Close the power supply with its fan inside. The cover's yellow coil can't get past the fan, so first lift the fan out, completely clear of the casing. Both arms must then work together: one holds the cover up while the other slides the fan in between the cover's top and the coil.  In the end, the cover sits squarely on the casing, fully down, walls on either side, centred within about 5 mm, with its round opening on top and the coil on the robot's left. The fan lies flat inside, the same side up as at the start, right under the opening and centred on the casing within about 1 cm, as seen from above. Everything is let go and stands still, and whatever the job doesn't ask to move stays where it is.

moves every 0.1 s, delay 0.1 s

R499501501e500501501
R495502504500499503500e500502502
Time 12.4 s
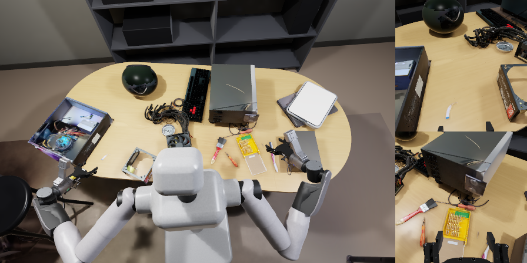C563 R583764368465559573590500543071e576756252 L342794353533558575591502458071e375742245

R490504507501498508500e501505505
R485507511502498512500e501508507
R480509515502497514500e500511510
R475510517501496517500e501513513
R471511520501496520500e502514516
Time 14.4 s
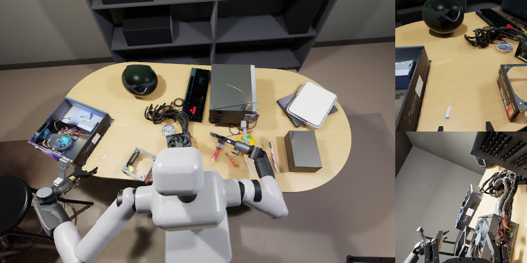C563 R502793394408492537504595530071e578776293 L342794353533558575591502458071e375742245

R464528494486492503500e501500524
R469527493487493502500e501499521
R474526492488494501500e501498520
R480524492490494499500e501498517
R485521493492495499500e501498515
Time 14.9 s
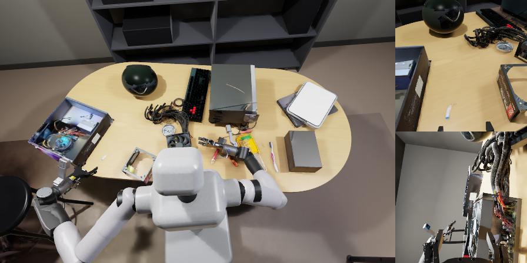C563 R487806390404497527499600507071e578776303 L342794353533558575591502458071e375742245

R489516495494497499500e501498512
R492513496495498498500e501498508
R496508498497499499500e501499505
R499503499e500499503
hold
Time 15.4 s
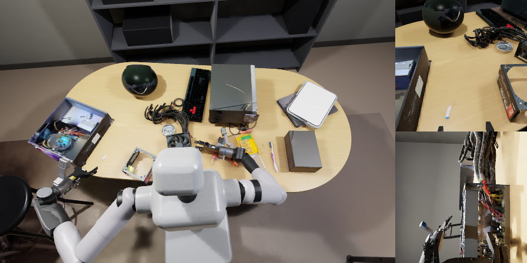C563 R484812388403500524500600500071e578776307 L342794353533558575591502458071e375742245

hold
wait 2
L503502501e500501501
L511506506497501498500e499504503
L524512511493502497500e498508506
L535514516491504497500e497511509
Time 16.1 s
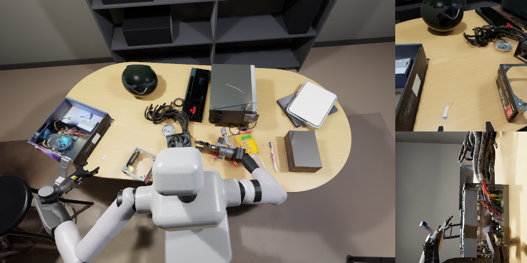C563 R484812388403500524500600500071e578775307 L346797355535561571591497458071e375744246

L543515519490505497500e497513512
L548515520488505497500e496515515
L551513520487504499500e496515517
L550508519488504501500e496515518
L548504516489504503500e496515519
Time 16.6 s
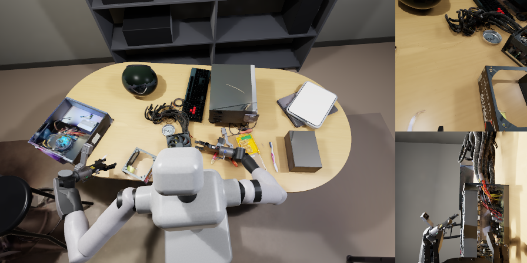C563 R484812388403500524500600500071e578775307 L369806363541575553588484455071e373750253

L543501513490503505500e497513519
L539498510492503505500e497512518
L532495508494502505500e497510517
L525494506495501505500e497507514
L518494505497501505500e497505511
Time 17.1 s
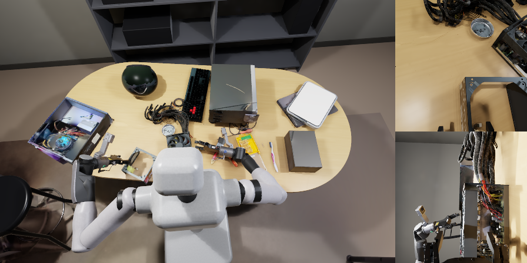C563 R484812388403500524500600500071e578775307 L385806367535585539588484456071e372756260

L511496503499501503500e498503507
L505498502e499501503
hold
hold
hold
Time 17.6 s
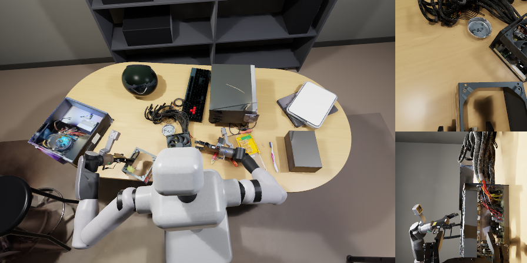C563 R484812388403500524500600500071e578776307 L388805368533586538588486455071e371757262

hold
R498502501500499500471 L500502500500500500460
R496504502500499500471 L499505500500500500460
R494505502500500500481 L499508501500500500461
R494505501 L499509501500499500480
R495504501 L499508500500499500492
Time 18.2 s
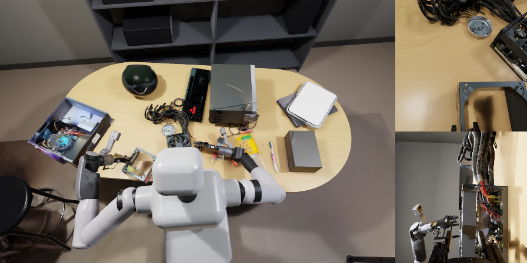C563 R482813389403500524500600500042e577776308 L388807368533587538589486456021e372757262

R495503501 L499507500e497495498
R494503502 L499507500e496494499
R494504501 L499507498
R494503501 L500506499
R495503501 L500505499
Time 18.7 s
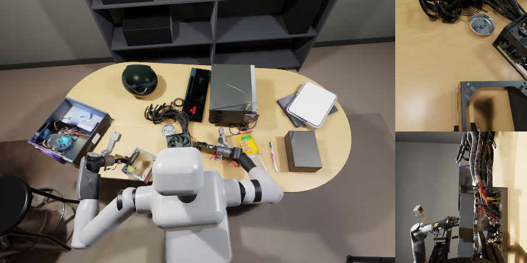C563 R480814390403500524500600500042e575777309 L388810368532587538589486456020e371756262

R496502501 L500505500
R496501501 L499504500
R496501501 L499503500
R496501501 L499503500
R496501501 L499504500e497495499
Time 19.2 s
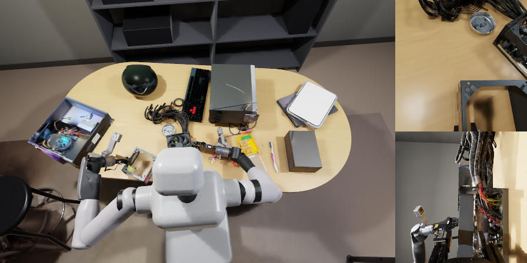C563 R478814390403500524500600500042e574778310 L388811368533587538589486456020e371756262

R496501500 L499503500e496494499
R496501500 L499504498
R496501500 L500503499
R496501501
R496501501
